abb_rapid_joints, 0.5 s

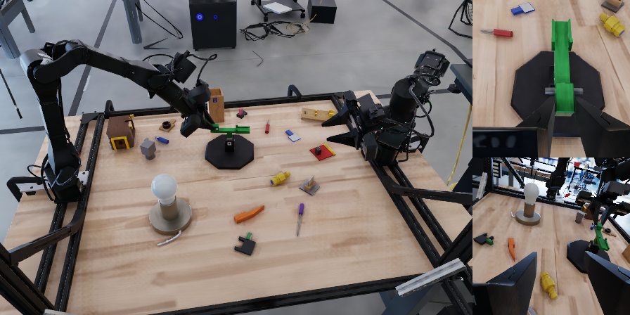R joints 45 24 19 -17 46 5, -52 -233 201, 8 96 -26, 98 -2 22, 42. L joints 29 99 62 -16 26 29, 136 52 111, -12 -69 -72, -99 17 0, 16. Camera -659 95 726, 72 -11 -69, -15 -99 0
T_ROB_R: MoveAbsJ [44.9,24.5,18.8,-17.1,46.2,4.5], vmax, fine, tool0;
T_ROB_R: g_MoveTo 42.1;
T_ROB_L: MoveAbsJ [28.6,98.5,62.0,-15.5,25.8,28.9], vmax, fine, tool0;
T_ROB_L: g_MoveTo 15.9;

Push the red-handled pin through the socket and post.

T_ROB_R: MoveAbsJ [33.5,41.0,30.0,-23.8,43.3,-13.0], vmax, fine, tool0;
T_ROB_L: g_MoveTo 0.0;
